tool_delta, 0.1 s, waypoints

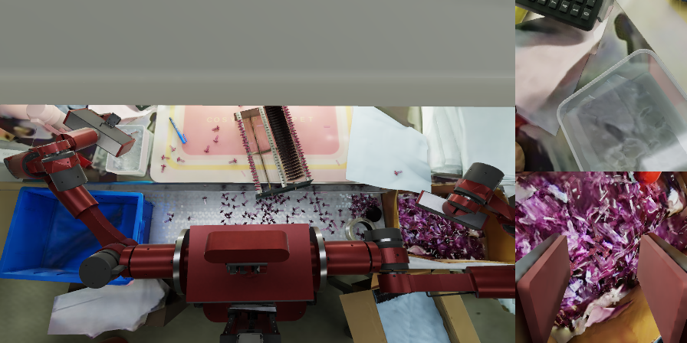R 591 831 106, 45 89 5, 78 -37 -51, 36. L -439 757 375, 1 81 58, 80 34 -49, 92. Base. Camera 1036, 0 96 28, 100 0 0

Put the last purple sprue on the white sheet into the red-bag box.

R551387468523474545499 L500500499500500500499 B500500500
